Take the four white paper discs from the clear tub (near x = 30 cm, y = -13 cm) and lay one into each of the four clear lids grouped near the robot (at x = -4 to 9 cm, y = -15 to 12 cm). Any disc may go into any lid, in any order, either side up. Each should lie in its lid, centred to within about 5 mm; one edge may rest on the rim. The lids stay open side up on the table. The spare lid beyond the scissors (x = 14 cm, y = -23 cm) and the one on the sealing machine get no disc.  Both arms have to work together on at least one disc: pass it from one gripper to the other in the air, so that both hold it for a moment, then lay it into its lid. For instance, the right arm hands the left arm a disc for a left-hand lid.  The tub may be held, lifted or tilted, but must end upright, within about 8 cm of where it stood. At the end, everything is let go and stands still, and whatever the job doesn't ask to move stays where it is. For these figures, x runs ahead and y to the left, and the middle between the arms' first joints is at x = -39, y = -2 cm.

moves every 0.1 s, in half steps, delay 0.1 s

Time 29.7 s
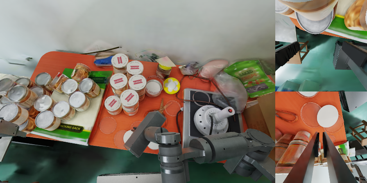C565 R493671280471593523438500422008e591626261 L360671275500600498600500505096e359655225

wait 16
R500500500500500500514
R500500500500500500510
hold
hold
hold
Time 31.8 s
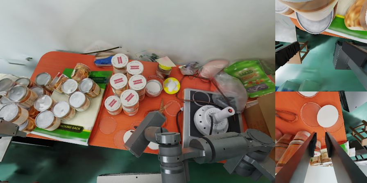C565 R493671280471593523438500422019e591627259 L360671275500600498600500505096e359655225

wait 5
R502520505500510500500e499514488
R506560510500530500500e493538465
R508568506500532500500e493540459
R504536497500512500500e496520480
R499508497
hold
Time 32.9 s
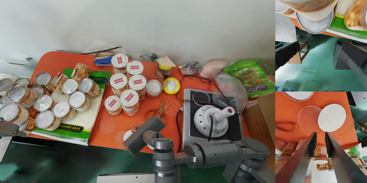C565 R494681282475593528425500433019e590633254 L360671275500600498600500505096e359655225

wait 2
R500522500e501508494
R500566500e509520482
R503574499e510522480
R505536498e503512490
R503506499
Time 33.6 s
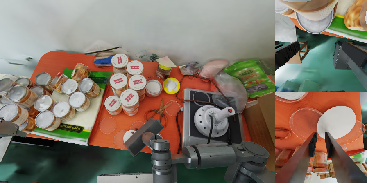C565 R494692282475593528425500433019e592636252 L360671275500600498600500505096e359655225

hold
hold
hold
R500500500500500500489
R500500500500500500489
hold
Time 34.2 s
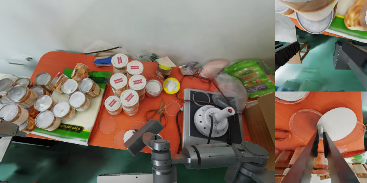C565 R494692282475593528425500433009e591635252 L360671275500600498600500505096e359655225

hold
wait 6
R496466503e491488509
R496390504500502500500e477462529
R497338501e466442541
R498366499e472450533
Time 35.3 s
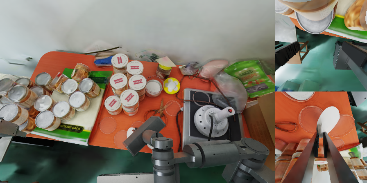C565 R494672282476593528425500434009e589631255 L360671275500600498600500505096e359655225

R498440499e488476514
R500488500
hold
hold
hold
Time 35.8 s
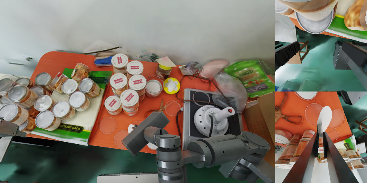C565 R494665282475593528425500434009e586626259 L360671275500600498600500505096e359655225

hold
hold
hold
hold
hold
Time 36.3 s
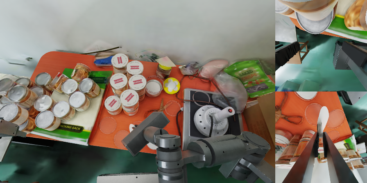C565 R494665282475593528425500434009e586626259 L360671275500600498600500505096e359655225

hold
hold
hold
hold
hold
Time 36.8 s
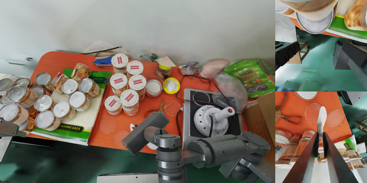C565 R494665282475593528425500434009e587625260 L360671275500600498600500505096e359655225

R491506500500498500500e501488512
R482520500e506462532
R485534504e511446546
R496532507e511456537
R504514506e505480513
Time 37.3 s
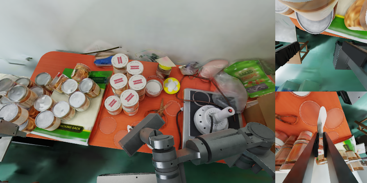C565 R491670282474593528425499433008e588619265 L360671275500600498600500505096e359655225

hold
hold
hold
hold
hold
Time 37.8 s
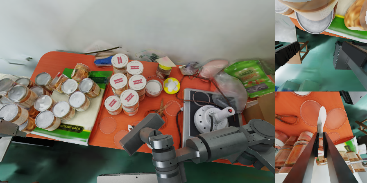C565 R491671282475593528425500433008e589617266 L360671275500600498600500505096e359655225

hold
hold
hold
hold
hold
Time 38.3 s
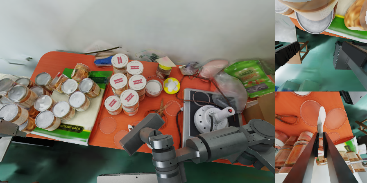C565 R491671282475593528425500433008e589617266 L360671275500600498600500505096e359655225

hold
hold
hold
R523526525e525510503
R572574567e580530506
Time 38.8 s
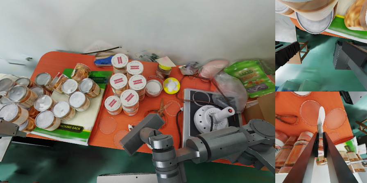C565 R493673284474593528426499433008e591618267 L360671275500600498600500505096e359655225

R587584572e589534504
R551544536e547516501
R513508506
hold
hold
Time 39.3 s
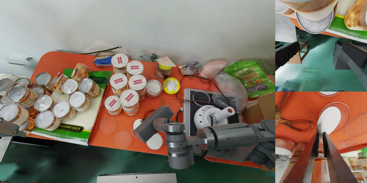C565 R504683293475593528425500433008e603623267 L360671275500600498600500505096e359655225

hold
R498520499e496508494
R496558496e495522482
R496566494e496526480
R500532496e496512489
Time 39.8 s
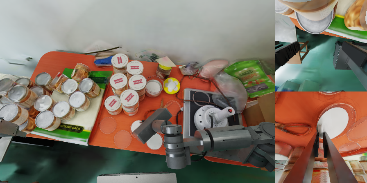C565 R503692293475593528425500433008e603625265 L360671275500600498600500505096e359655225

R501506498
hold
hold
hold
hold
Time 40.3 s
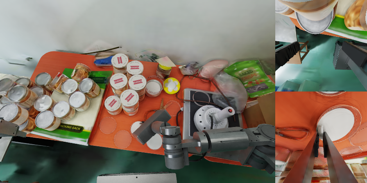C565 R503693292475593528425500433008e602626265 L360671275500600498600500505096e359655225

R500488500500500500507
R500476500500500500507
R498472499
R498476499
R500488500e496508494
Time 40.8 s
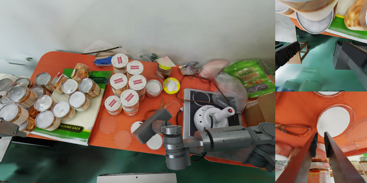C565 R503689292475593528426500433015e602625265 L360671275500600498600500505096e359655225

Re495510491
hold
hold
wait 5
R515482547501504498500e505486512
R555436643504508497500e523458536
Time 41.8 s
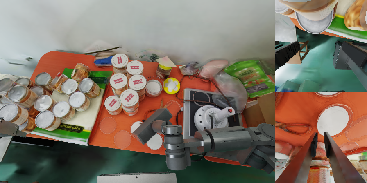C565 R504687294475593528425500434015e603624265 L360671275500600498600500505096e359655225

R585398698503510499500e541438549
R574410657501510503500e534448539
R530460562501506503500e515480514
R507492512
hold
